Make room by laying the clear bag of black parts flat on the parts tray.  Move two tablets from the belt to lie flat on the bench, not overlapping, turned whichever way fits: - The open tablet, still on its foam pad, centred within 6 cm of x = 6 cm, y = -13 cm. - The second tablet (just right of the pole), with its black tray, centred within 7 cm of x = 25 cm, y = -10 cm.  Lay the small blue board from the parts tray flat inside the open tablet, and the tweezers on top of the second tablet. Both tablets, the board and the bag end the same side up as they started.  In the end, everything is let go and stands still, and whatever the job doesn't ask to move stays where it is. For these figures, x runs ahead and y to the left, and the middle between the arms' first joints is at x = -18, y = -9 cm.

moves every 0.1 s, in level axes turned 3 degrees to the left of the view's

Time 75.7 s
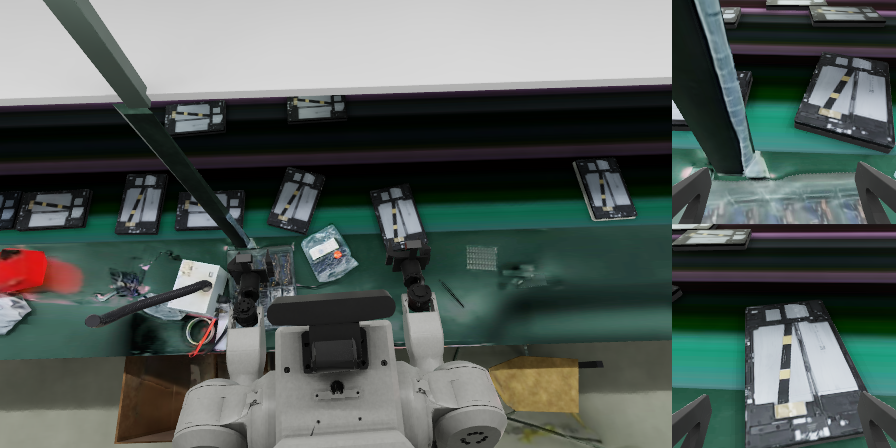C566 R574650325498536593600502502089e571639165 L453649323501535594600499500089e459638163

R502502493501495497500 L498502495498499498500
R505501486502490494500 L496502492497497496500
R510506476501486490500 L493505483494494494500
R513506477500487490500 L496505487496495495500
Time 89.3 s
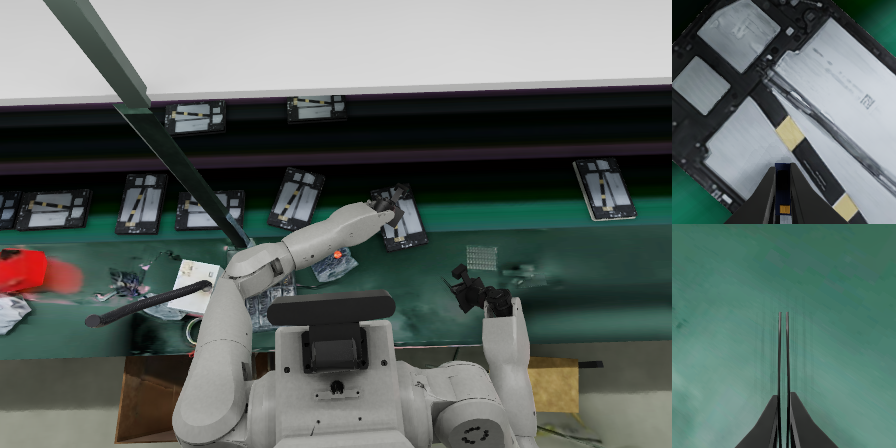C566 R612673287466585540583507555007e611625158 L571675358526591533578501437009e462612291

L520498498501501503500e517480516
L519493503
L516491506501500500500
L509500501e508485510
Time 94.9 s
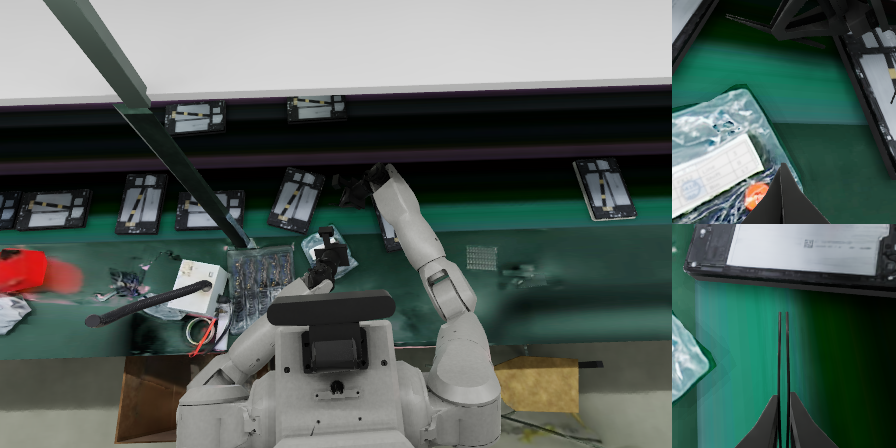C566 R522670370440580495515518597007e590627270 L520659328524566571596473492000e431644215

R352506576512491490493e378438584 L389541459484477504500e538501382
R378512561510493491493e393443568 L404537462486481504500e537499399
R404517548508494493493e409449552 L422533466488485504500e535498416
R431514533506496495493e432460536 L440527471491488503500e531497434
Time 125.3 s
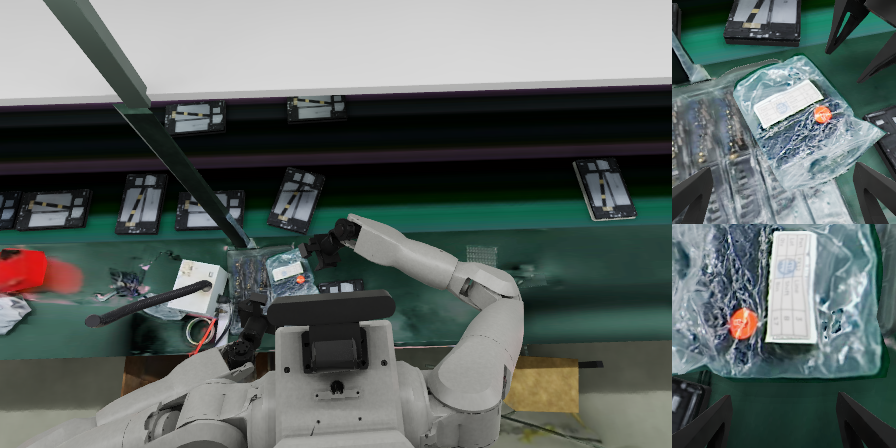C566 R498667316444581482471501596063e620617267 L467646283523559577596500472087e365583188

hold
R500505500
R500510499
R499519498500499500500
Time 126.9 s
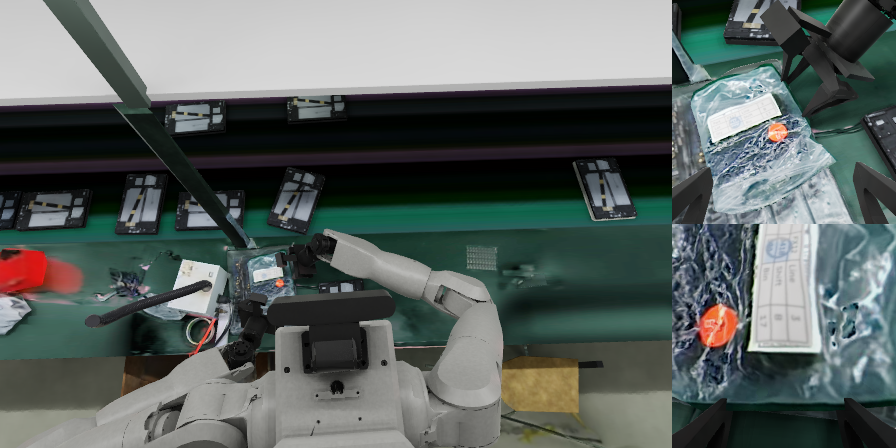C566 R478677313442581490482500598063e604627264 L467646283523559577596500472087e365583188

R489499498500502500500
R498499500e496504496
R504499500
R514496502
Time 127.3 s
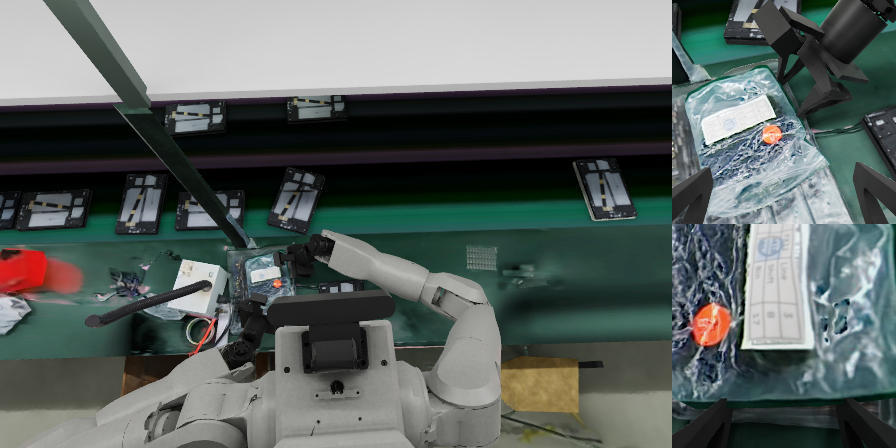C566 R477677313442581491484500599063e603628263 L467646283523559577596500472087e365583188

R521492503
R519494506
R513485508499500500487
R507473508499499500487
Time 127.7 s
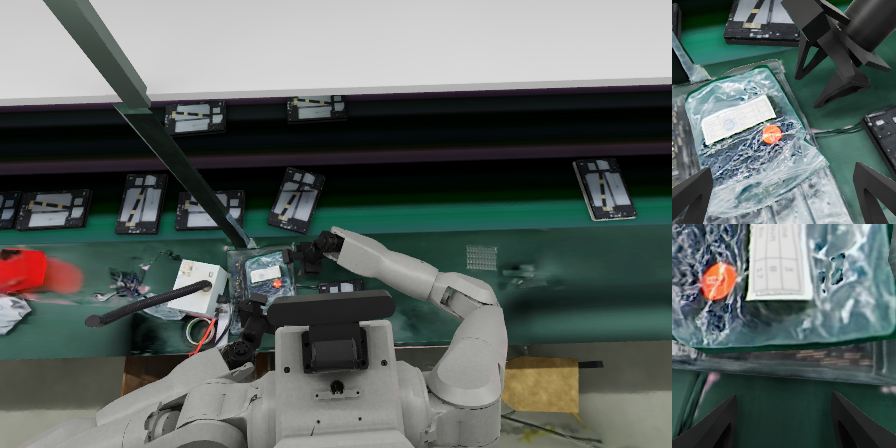C566 R485674314443582490484501599053e608626263 L467646283523559577596500472087e365583188

R502470510500500501488
R502474513501500501495
R502488505
R502497500
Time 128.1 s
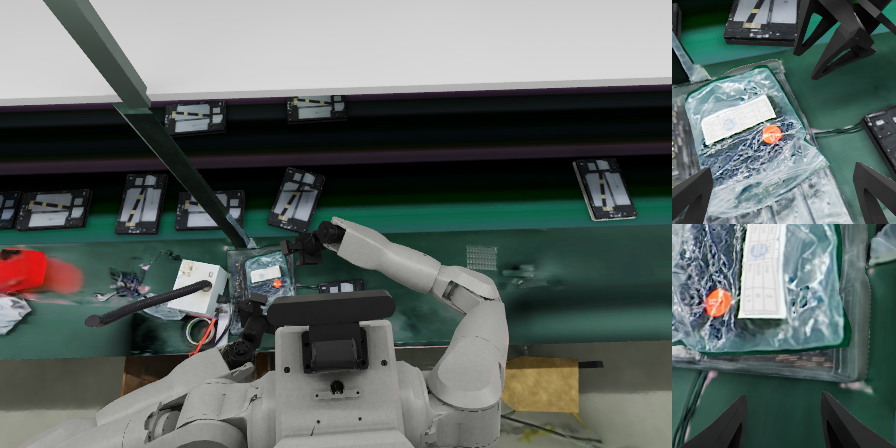C566 R485665319442581491484499599045e609623267 L467646283523559577596500472087e365583188

hold
R500499498
R499499498
hold
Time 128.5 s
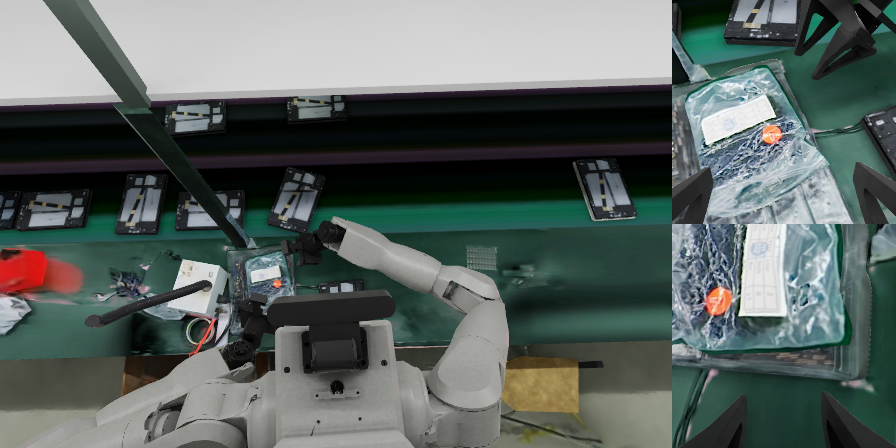C566 R485665318442581491484500599045e609623267 L467646283523559577596500472087e365583188

hold
hold
hold
R500500502502501504500 L498500504504500503500
R499500505504501508500 L497499508508500505500
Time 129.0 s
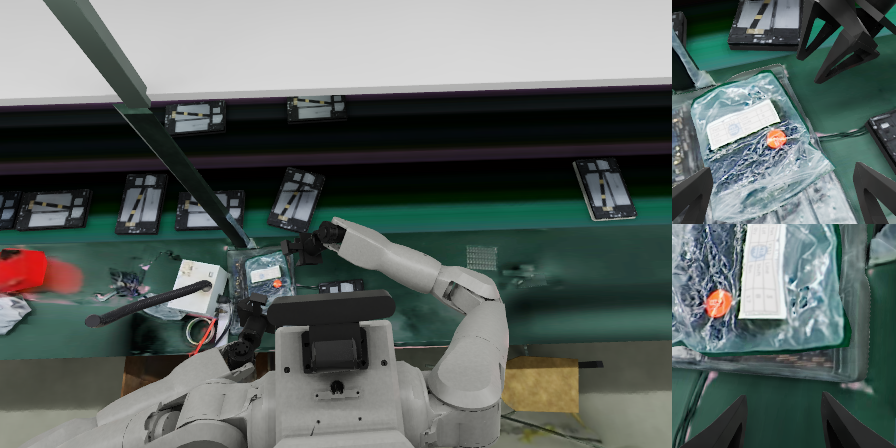C566 R484665319439579492484498599045e609624265 L466646284521556580596504472087e366584187

R500502510506504514491 L496500515512498510500
R501505513507506519491 L494499522516496513500
R503507514503510521488 L494497527516493514500e536549472
R503510512497513521494 L493498526513491513500e544553469
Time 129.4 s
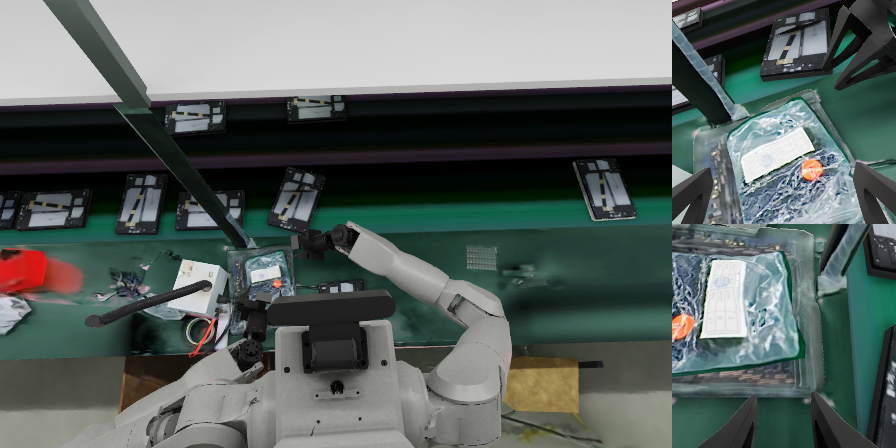C566 R484664326420560505497488599031e611630254 L463645292508542590594526479087e373596182

R501509512491519518490 L492498527507486510500e553558469
R500508513486522515493 L491500528503483507500e561562473
R496506510484522508489 L490499532499483499500e564560477
R495505511485523503493 L489496537497483492500e567558481
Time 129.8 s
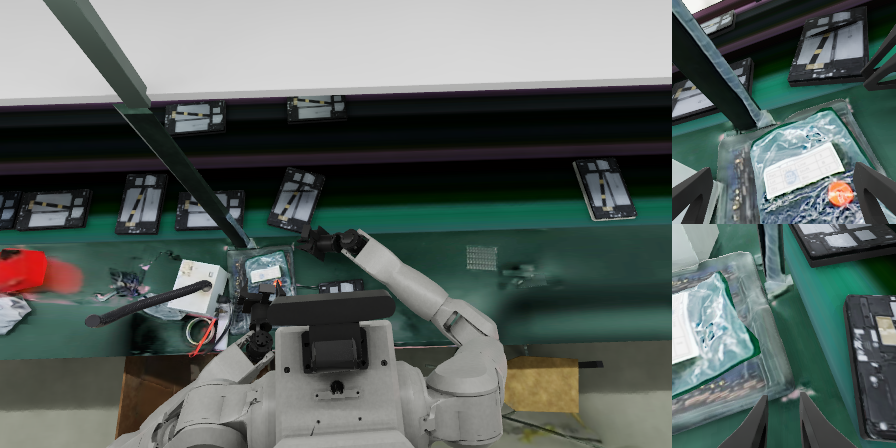C566 R486667333416550522529507595017e606637242 L460645299494540592595532493087e387610174

R495502513491520494490 L489497538496487484500e559548485
R496501514496516487494 L491499537496492478500e550538490
R496500514502511482494 L490498536499496477500e534526496
R497496518507509479500 L491497533502499480500e517515502
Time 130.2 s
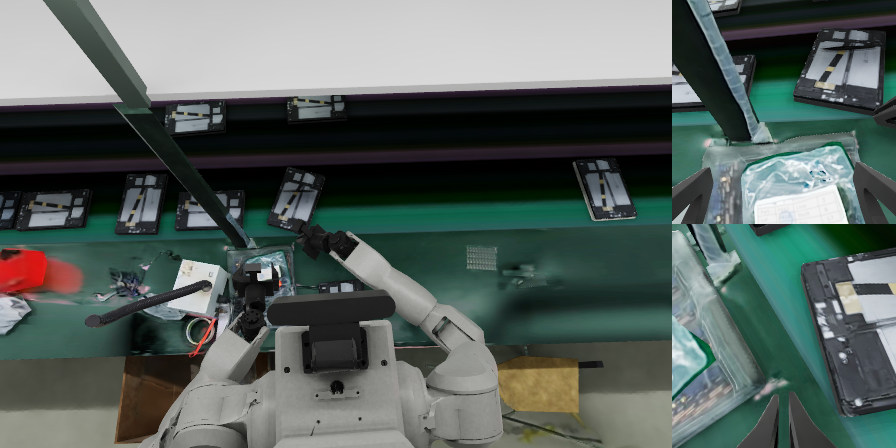C566 R486670338435566537551502586004e598640241 L457644312497544590600508500087e401621171

R497494516508506483494 L495499521503500489500
R497493513507503488500 L497500513503501495500
R499496507504501494500 L500499506
R500498504 L500499503
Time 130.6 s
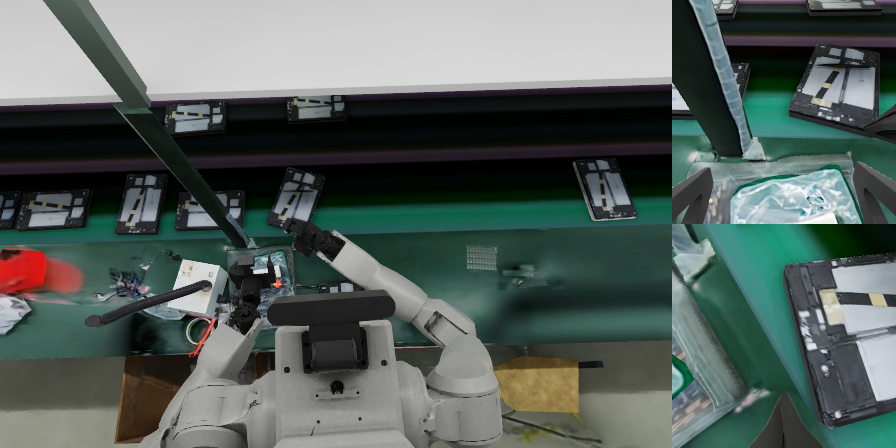C566 R484669341446572543553490584000e594640245 L456644317500541591600500499087e402623172

R501498504
R502498503
R502498503
R501498503
R501499503
R501499502
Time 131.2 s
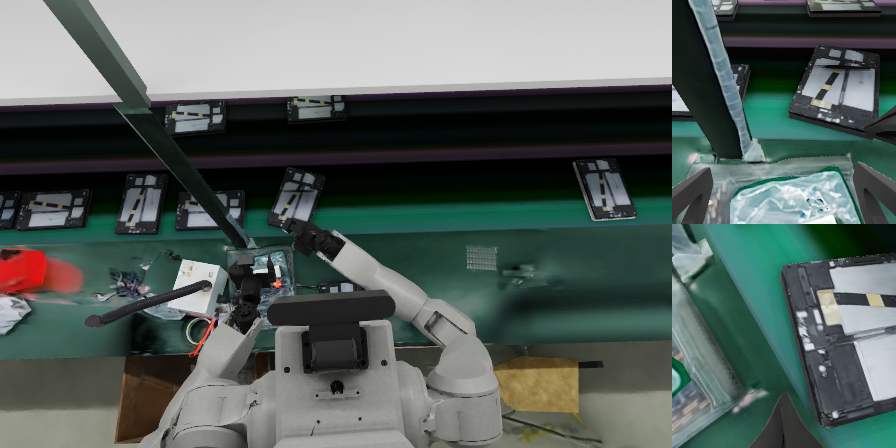C566 R484669341446572544553489584000e594640245 L456644317501541591600500499087e402623173

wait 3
R502505502
R503510504
R505518506
R506524507
R506522509
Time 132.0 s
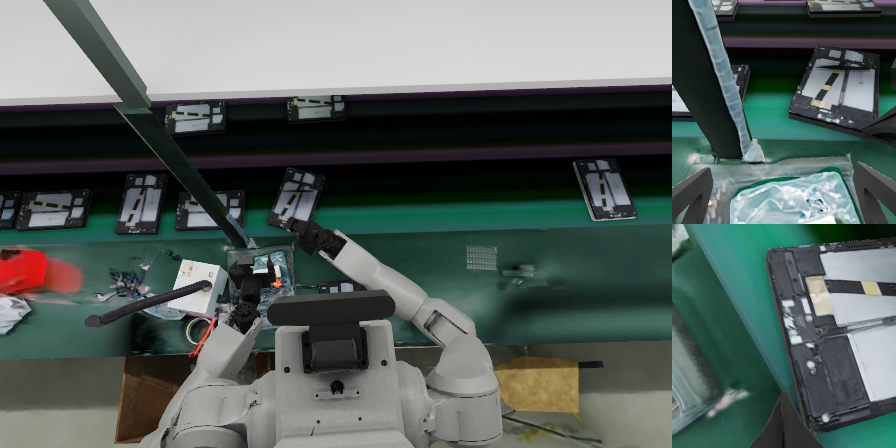C566 R486675345447572545554488583000e594640245 L456644317501541591600500499087e402623173

R505518510
R505510511499498500500
R507505512e509492515
R512502515500497499500e513489517 L503503506499498501500
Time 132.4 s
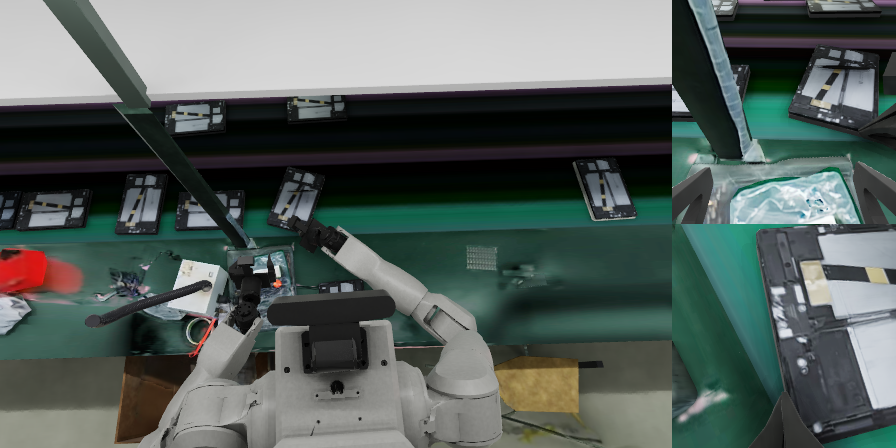C566 R487679347444572541551491586000e595638249 L456644317500541591600500500087e403624174

R518500519501496499500 L506506512499497501500
R520500520502497498500 L512510523499495501500
R520501519502498498500 L515512529499493501500
R515502513501498499500 L515509527499494501500
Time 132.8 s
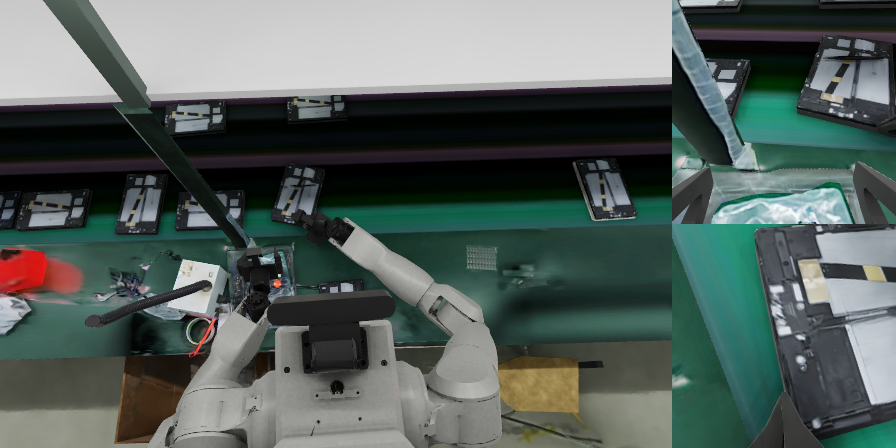C566 R492678353442572538546490588000e599635254 L460649325493543590600503506087e411632181

R511499508 L513506529500493502500e545529522
R509496506501499499500 L513508531500492503500e553529523
R508493505501498499500 L516514534499490503500e560529527
R509488506500498499500 L522514536499491501500e561526530
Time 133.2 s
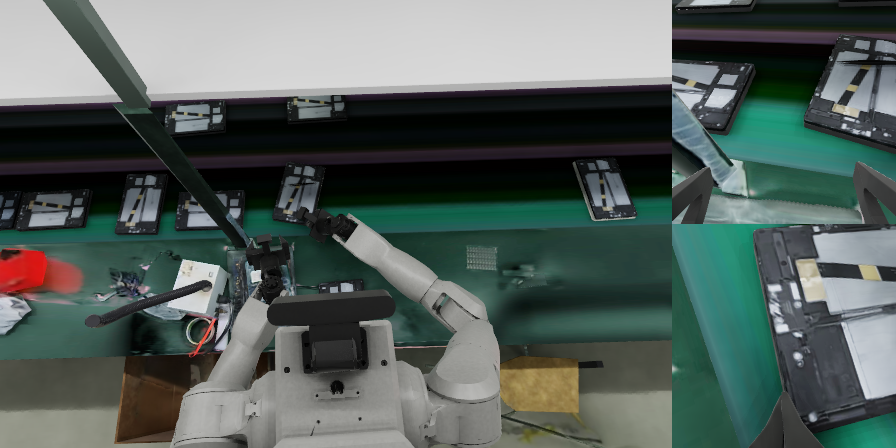C566 R494677354442572537544490589000e601633256 L464654336481543588598508517087e428642190

R509486507499499499500 L519508539501491502500
R508484508499500499500 L515507537501492503500
R509485514497500500500 L515506536501495502500e550512529
R511489517494499500500e506485522 L511505536500496501500e550509527
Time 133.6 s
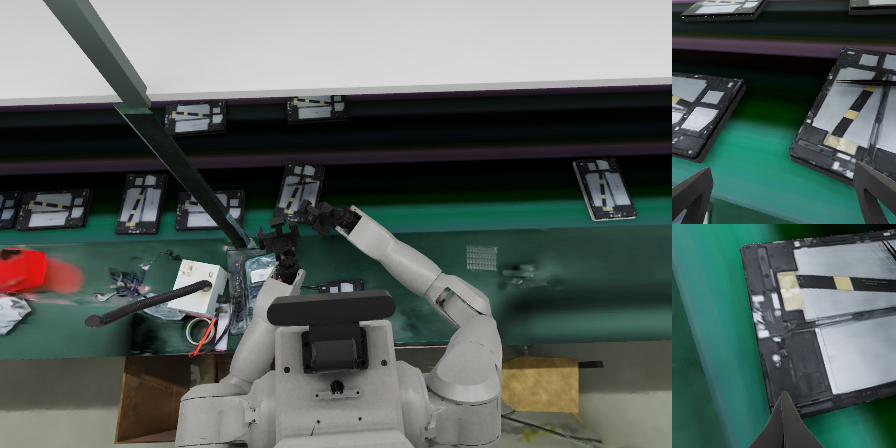C566 R497672358442574534542492590000e604630260 L468656350471540587596512526087e444647203

R512492520494499499500e505484523 L509506534499495500500e548507526
R518495528494500498500 L517508534498499496500
R518500530493500499500 L514503536498502495500
R516502528493500499500 L507501533498502496500
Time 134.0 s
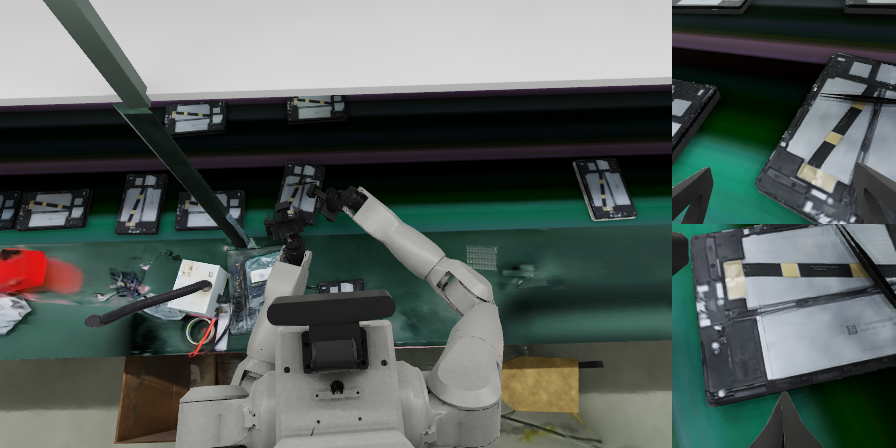C566 R506671369444578527543499590000e604623269 L473660363473544585596509526087e457649214

R515501529493499499500 L504502533496505494500e513499529
R513500529492498500500 L509504535494508490500e510497531
R509498525495499500500 L508503527495506491500
R510497525496500500500 L510500527495507491500
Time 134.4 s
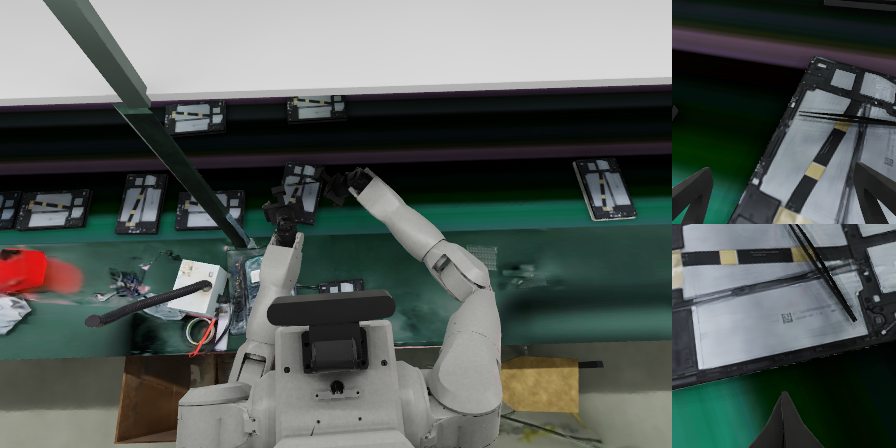C566 R512671380444581520542507591000e601617279 L476661375486553584599499517087e458648225

R509500522494499500500 L508502528493509489500
R509503520494499500500 L505505531491510487500
R507499518496499500500 L505501531492509489500
R503498511 L503497521496505493500
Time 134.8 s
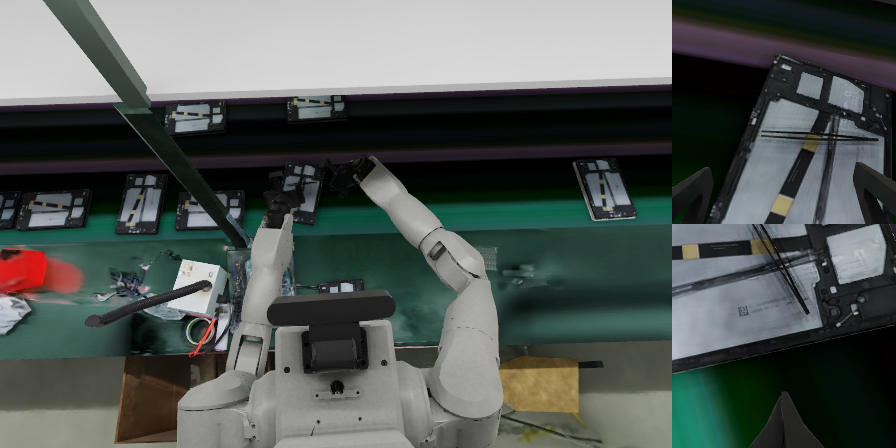C566 R516672387445582514541513590000e598612285 L479663386507562578598483505087e457645237

R500499506498499500500 L501499517496504495500e486493523
R499501503 L504504514495505494500e483492522
R500503503 L501506514494506495500
R500502503498499500500 L497500514497504496500
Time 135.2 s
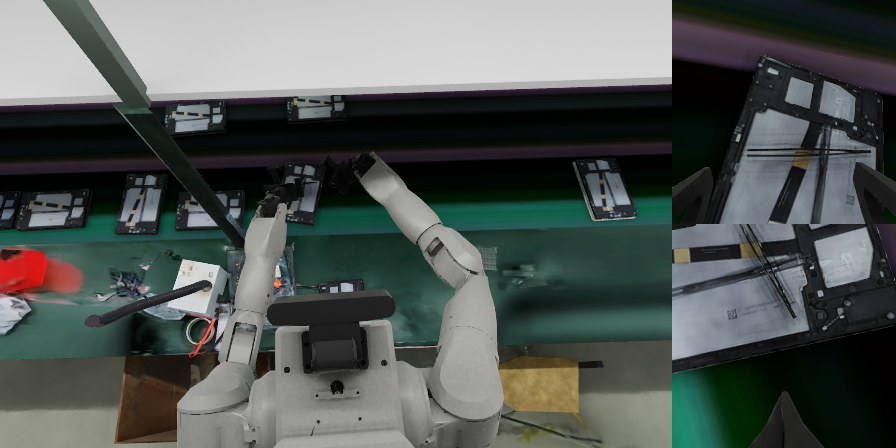C566 R517672389445582512541514590000e596611287 L481665391517566573597475500087e452643245

Re499494506 L500497510499502497500
R498499500 L501500506498502498500e487495511
R498499500 L502502505497502497500e484494511
L498504507497502498500
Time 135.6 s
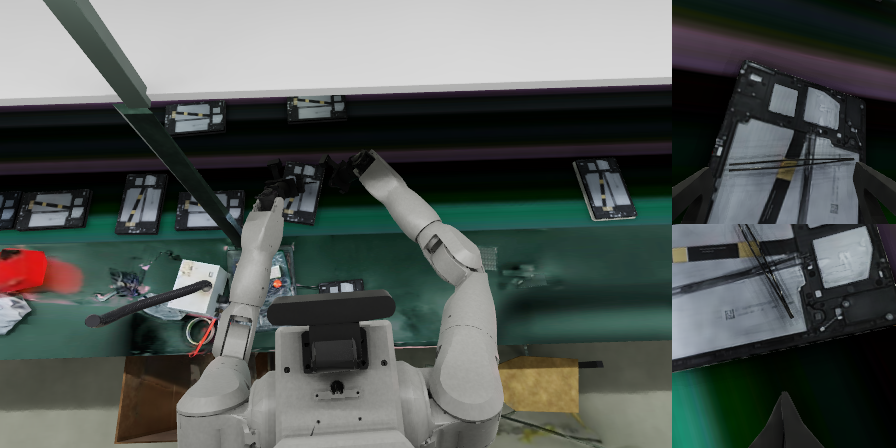C566 R517672390445583511540515590000e596609288 L483665394523567570595470497087e448640250

R498500499 L495501509498501499500
L501499509498502498500
L503499506499502498500e486493510
L501500502e486495506
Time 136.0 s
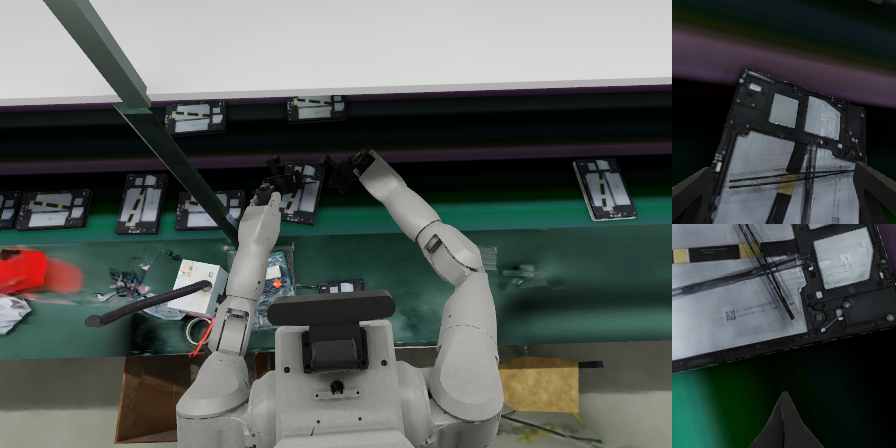C566 R517672389445583511540515590000e596609288 L483665397527568568594467495087e446638254

L496501500
L494500501
hold
hold
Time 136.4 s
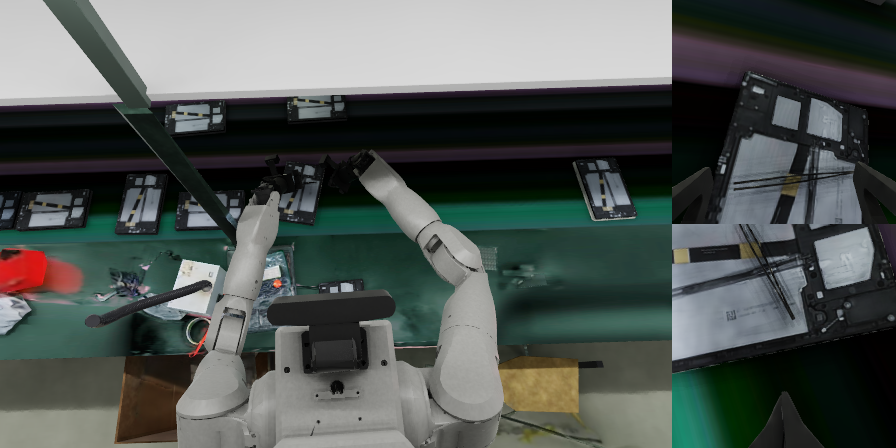C566 R517672389445583511540515590000e596609288 L482664397527568568594468496087e444638255

hold
R497501501500501502500 L498506502496499500500
R495502502501501504500 L494511505493497500500
R491510503501501506500 L491520507491494499500
R487515502501502507500 L496521510491494498500e505491519
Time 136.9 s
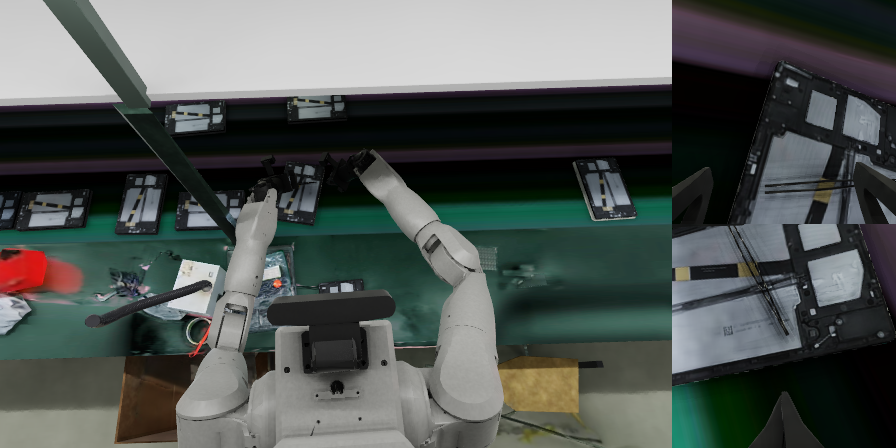C566 R515672392440579513540515590000e594610288 L477671398521575563595468505087e446637257

R488523499500501504500 L504520506494497498500e496492514
R490524496 L506515503
R491515499 L500507501
R491506500 L502506498
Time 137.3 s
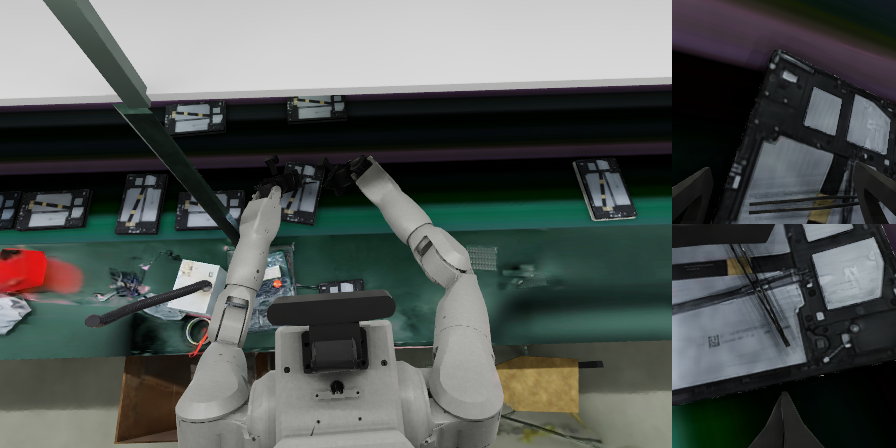C566 R511679392438577513540517590000e589612288 L480676400522576561594467507087e446635261

R490503500 L508503497e492498502
R490502500 L510502497e490497503
R491501500 L508501497
R490500500 L506499498
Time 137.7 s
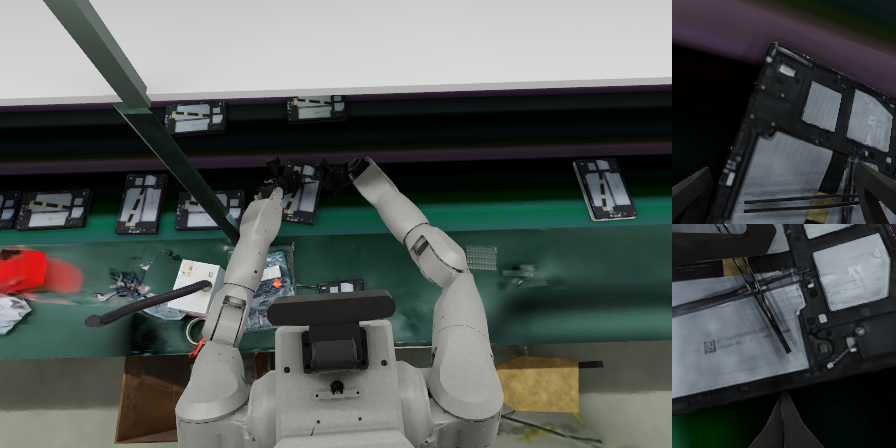C566 R510680392438577513541517590000e587612289 L481677399520576561594468508088e443634261

R492500499 L506500498
R493500499 L506499499e496498502
R494500498 L506499499e496498502
R494500498 L507500498
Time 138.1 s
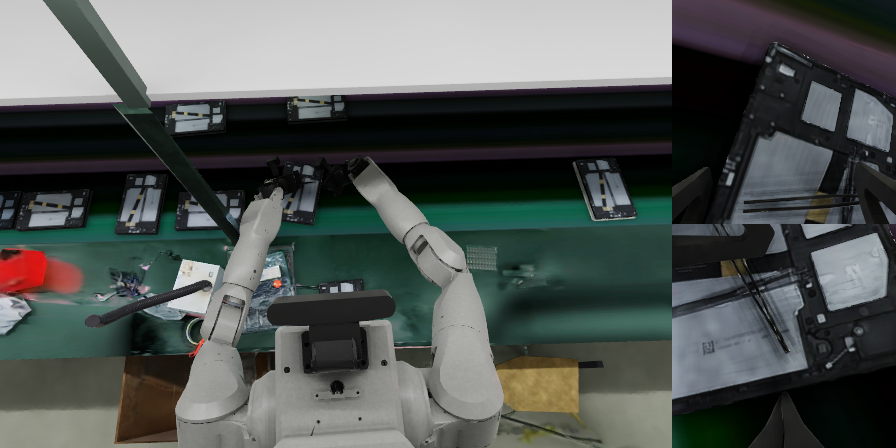C566 R510680392438578513541517590000e586612289 L480677399519576561595469509088e442634261

R494499498 L506499499
R494499498 L506500499
R494500498 L505500499
R494500498 L505500499
R495499499 L505500499
R495499499 L504500499
R495499499 L504500499
R495500498 L504500499
R495500498 L504500499
R495499499 L503500499
R495499499 L503500499
R495499499 L503500499
R495500498 L503500499
R495499499 L503500499
R495499499 L503500499
R495499499 L503500499
R496499499 L503500499
R497499500 L503499499
R499499499500501501500 L505500497
R500499499 L508500495499502500500e490497501
R505497498499502502500 L512499490500503500500e487498499
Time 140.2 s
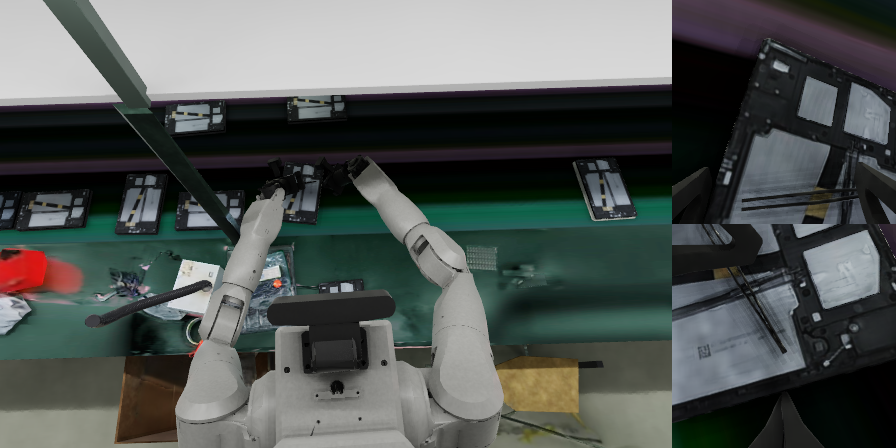C566 R511680393440578515543515589000e587612288 L482677398519577561595470508089e441634261

R507497496498502502500 L514498488500504499500
R511497494497504503500 L517498485500504499500
R513497494497505504500 L520498483500505499500
R517497493497506504500 L524498479501507499500e488501492
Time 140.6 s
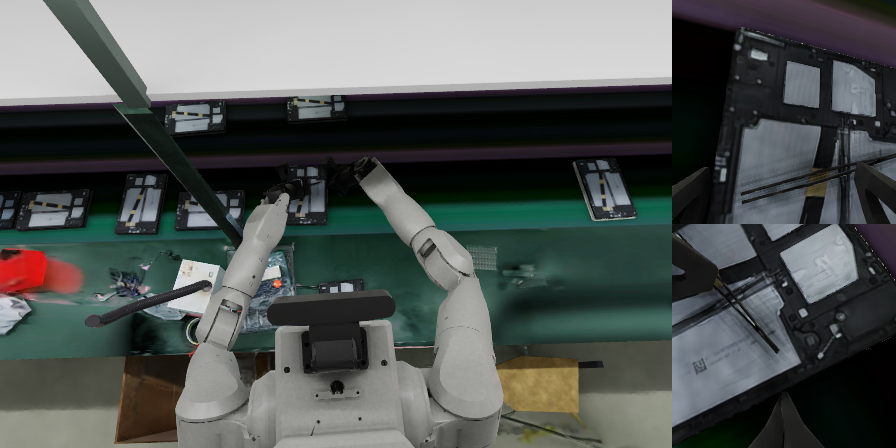C566 R517680393440578518549518586000e592614286 L489677392523577559595470502089e438635258

R519498491497506504500 L526499476501507499500e485500492
R518498489496506504500 L524498476500507499500
R516498487496506504500 L522497477500506500500
R515499487496505503500 L521497476501506500500
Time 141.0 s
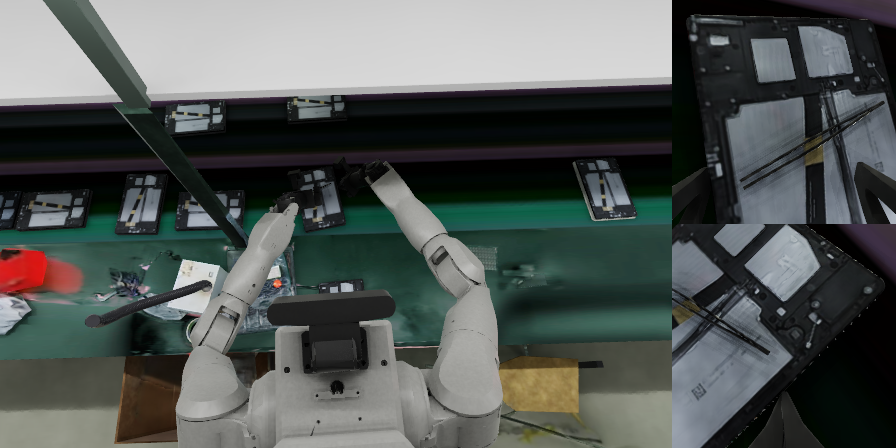C566 R526679391441578522557521580000e599616281 L499677382529577556595469493089e434636254

R514499487496504504500 L521498475501505500500e487500491
R509499489496499504500 L517498474501505500500e483499492
R505500491496494503500 L514498472501505500500
R500499493496489503500 L511496473501504499500
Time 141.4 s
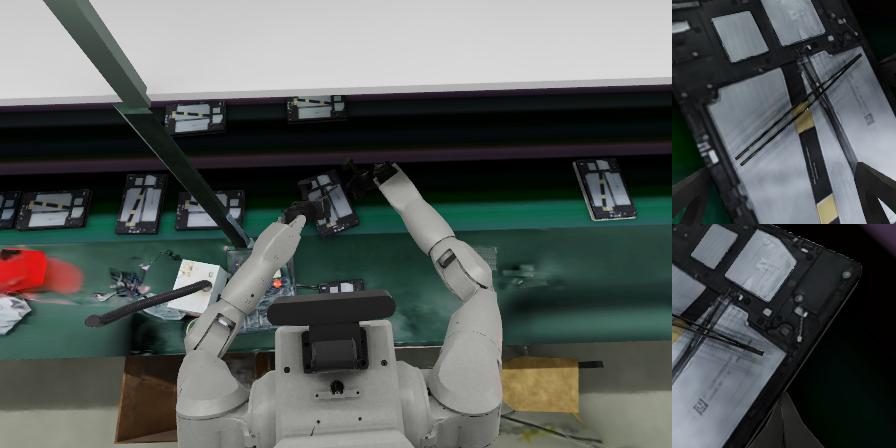C566 R531680388439577518555525580000e603616279 L507677370533578554594469486089e430636250

R497499494496487502500 L513497471501504499500
R495497496497486501500 L514498471501504500500e485499489
R491495496498485501500 L513500471501503500500e484497492
R486494495497484502500 L509500474501503500500
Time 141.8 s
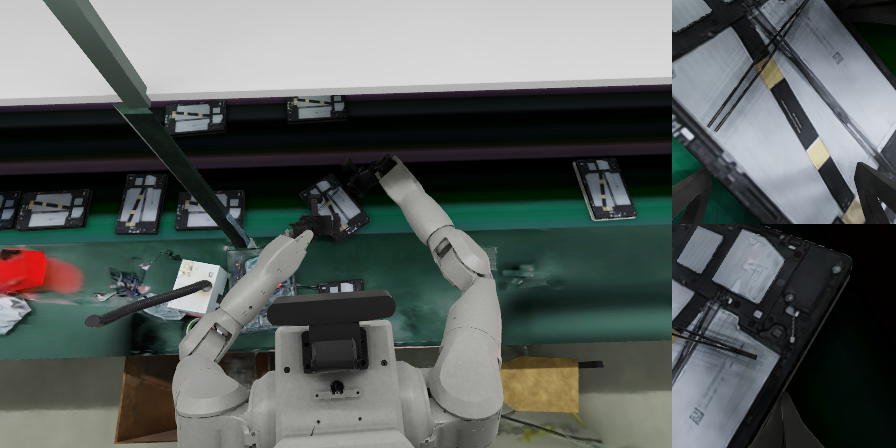C566 R532680387438578504539527588000e600610286 L515677356538578550593468480089e426637245

R484494494497485502500 L505497481502502501500
R486494495498490502500 L500498491
R487495494498491502500 L499498494
R491497492497490502500 L497499495502499502500e490496501
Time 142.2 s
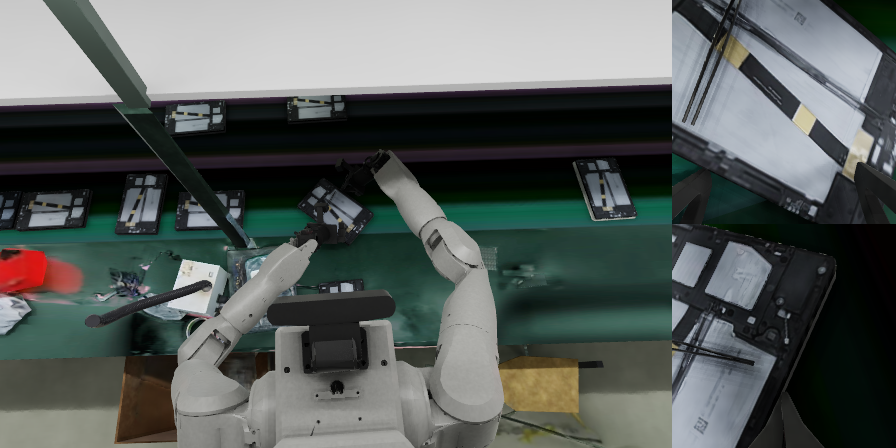C566 R528679386437578494526528592000e595607290 L520678348540578549592467477089e425638242

R493497491496491501500 L497499495e488494503
R492497492497493500500 L495498498502500501500
R493498493497494500500 L492498503502499502500
R495498493497494500500 L491498504503499503500
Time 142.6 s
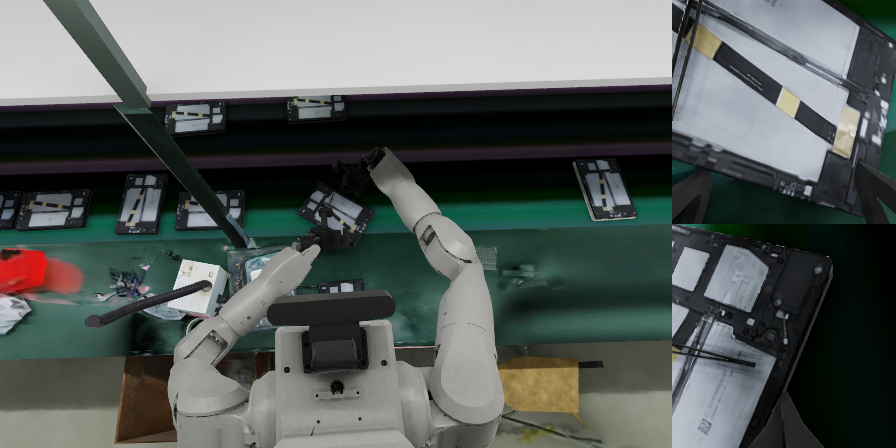C566 R526679385439578487518529594000e592605293 L523677344542577547591466475088e423637242

R495498493497494500500 L492499504503498503500
R496498493497495500500 L491499505503498503500
R496499493497496499500 L490498506503498503500e492496503
R497499493497496499500 L491499505503498503500e492495504
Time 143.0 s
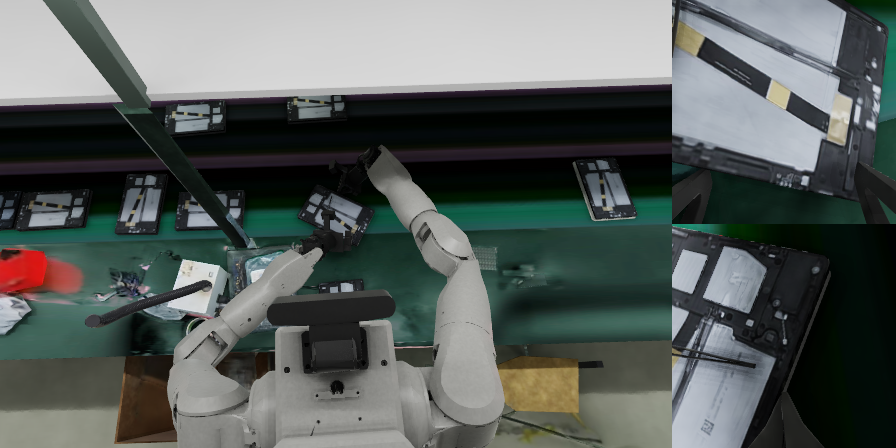C566 R524679384441579483514531594000e589604295 L525677341543577547590466474088e422637241

R498499494498496500500 L489499507503498502500
R500500496 L486499511503497503500
R502501496 L485499512503497503500
R502501496 L485499512503497503500
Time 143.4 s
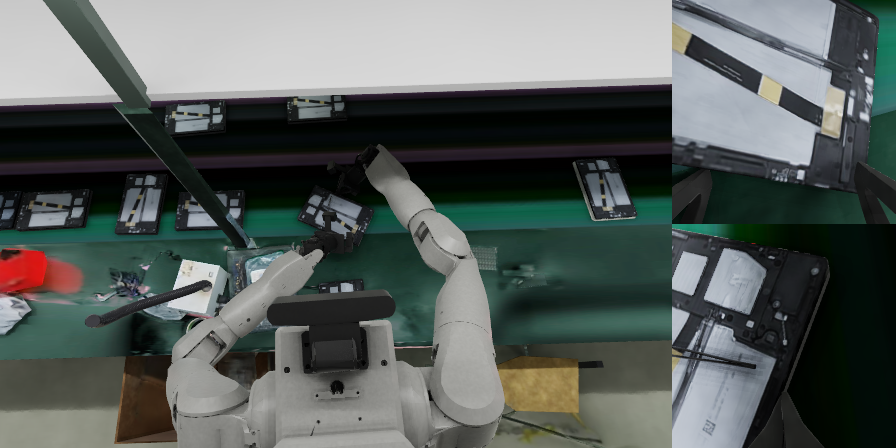C566 R523678383441579481511531595000e588603295 L525677340544577546590465473088e421636242

R502501496 L485499512503497503500
R502501496 L485500512503497503500
R502500496 L488499510502497503500
R502500496 L491498509502498502500
R502500497 L492498508502498502500
R500500498 L493498508
R500500498 L493498508
R500501497 L493498507
R500501498 L494498507
R500501498 L494498507
R500501498 L494498507
R500501498 L494498507
R500501498 L494498507
R499501498 L494498507
R500501498 L494498507
R500501498 L494498507
R499501498 L494498507
R499500498 L497498504
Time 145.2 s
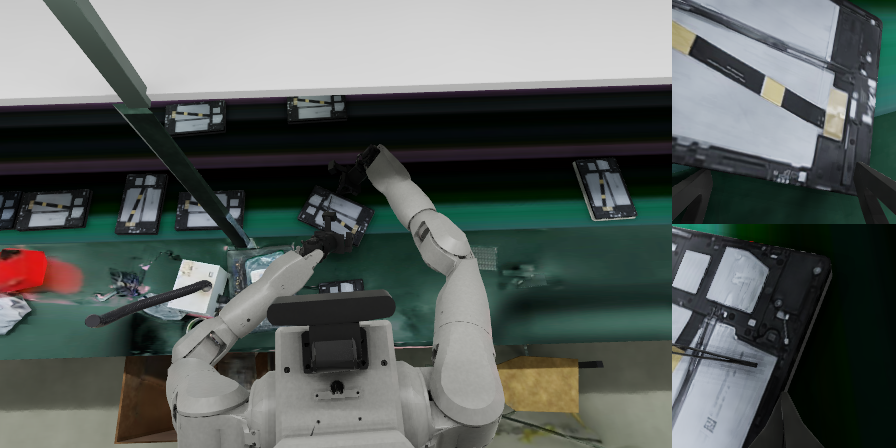C566 R524678383441578481511531594000e588603295 L525678340543577547590466473088e421636242

R499500498 L499498501
R498500497 L500497499
R497500496499498500500 L502497497
R496501492499496499500 L505497492500502499500
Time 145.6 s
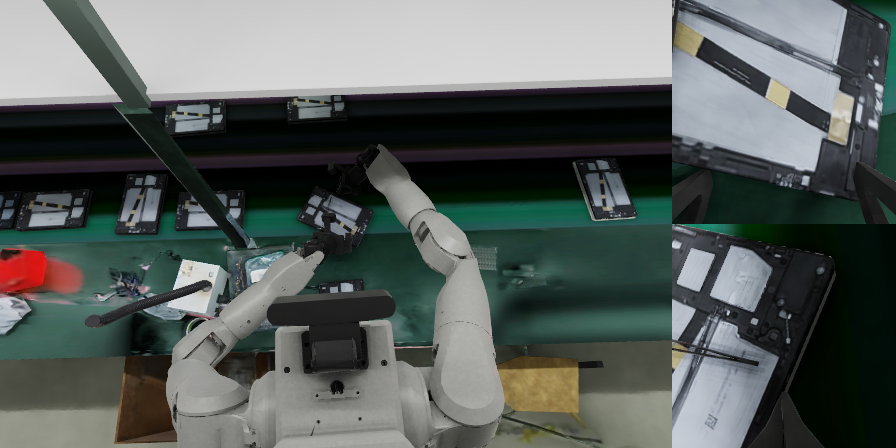C566 R524678382441578479510533594000e588603295 L524678340540578548591468474088e421636241

R494501490499494498500 L508496488500503499500
R490500486499492498500 L512496482500504499500
R488500483499491498500 L515496478500505499500
R486501479500491497500 L516498476500505499500
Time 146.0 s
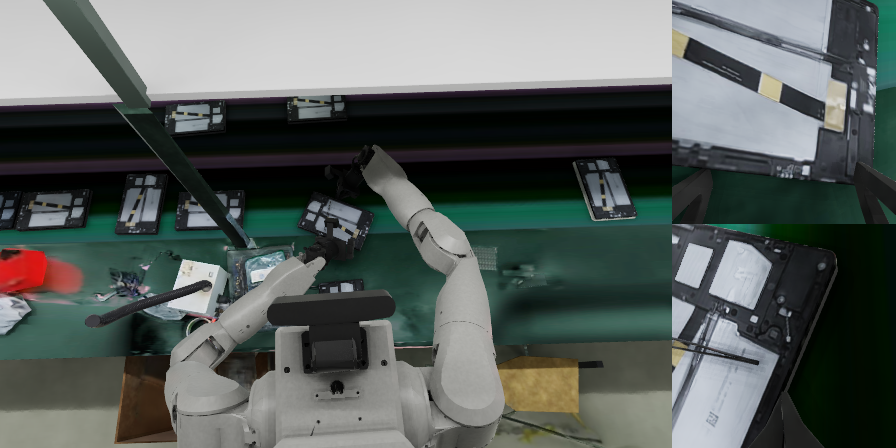C566 R522678377447580473502533594000e588603296 L526678334541578547591470471088e420637239

R486500477499491497500 L518497474500506498500
R487500474498491496500 L518498473500506498500
R490501473498492495500 L515498474500506499500
R492501474500494494500 L512498476500505500500e495499497
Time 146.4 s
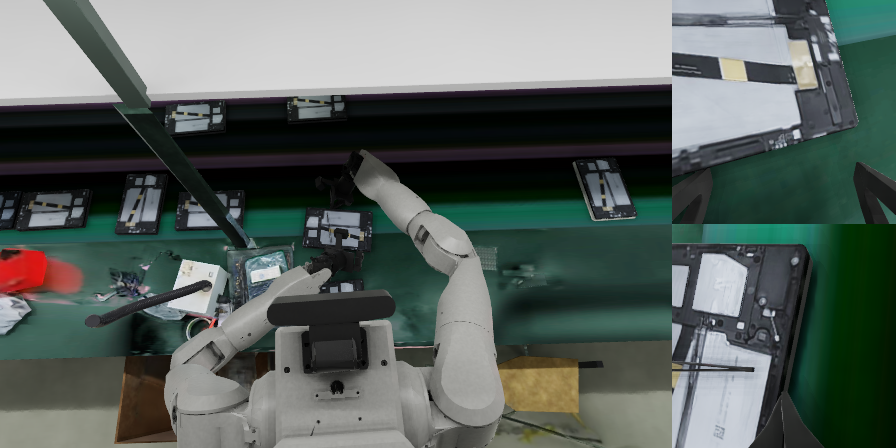C566 R517678367456582465493536593000e591603295 L534677323547577543587467464088e420637236

R495501474500495493500 L511498476500505500500
R499501477501497494500 L508499478500505500500
R501501481501499495500 L504499481501504500500
R504502486501500496500 L502500485501503501500
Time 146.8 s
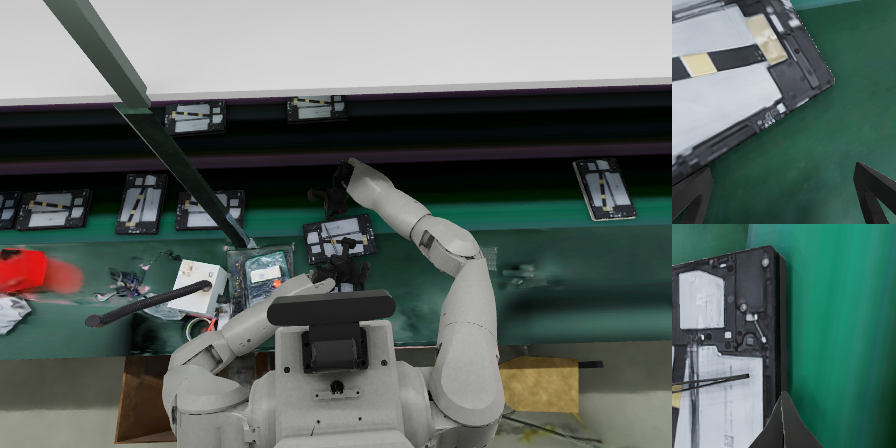C566 R513678357463585462490537592000e595604293 L538676314551576540584466458088e419637234

R506503490501499497500 L500501488500502501500
R505502493 L499501491500502501500
R505502495 L498501492
R505503495501500500500 L498501493500502501500
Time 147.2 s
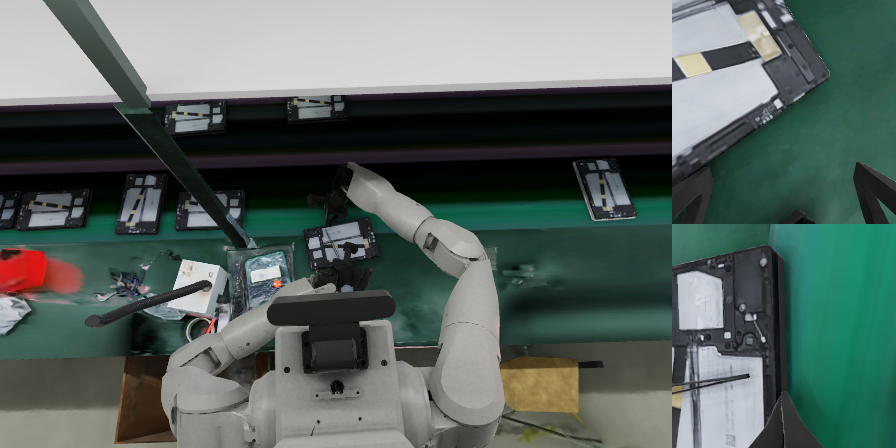C566 R514678353465585461489537592000e598604292 L539676310552576538583465456088e418637233

R505503496 L498502493e493496504
R505503496502500499500 L498502493500502502500e493495504
R505503495 L497502493
R505504498 L497501495
